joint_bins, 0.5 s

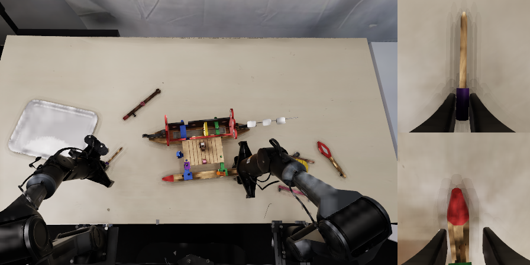R joints 28 91 -35 26 34 92, 200 -137 44, 5 26 -97, -99 -10 -8, 32. L joints 13 84 -24 -37 27 84, 224 287 32, 27 -21 -94, -62 -79 0, 10. Camera 7 2 933, 34 -2 -94, 0 -100 2

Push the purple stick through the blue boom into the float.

128 128 128 128 128 128 84 128 129 129 126 127 130 0
